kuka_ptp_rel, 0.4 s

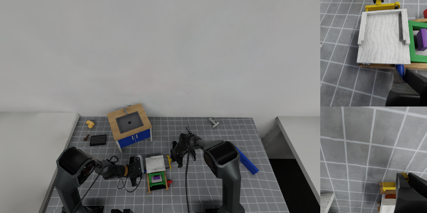R joints 26 116 -60 25 37 86, 287 -98 41, -4 26 -96, -99 -16 0, 11. L joints -31 110 -23 44 -33 3, 217 67 42, 22 -58 -78, -97 -16 -16, 13. Camera -78 -27 965, 63 1 -78, 1 -100 0

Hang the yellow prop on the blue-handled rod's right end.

R: PTP_REL {A1 1.90, A2 0.60, A3 -1.14, A4 -0.25, A5 -0.04, A6 2.17}
R: GRIP(0.0)
L: GRIP(0.0)
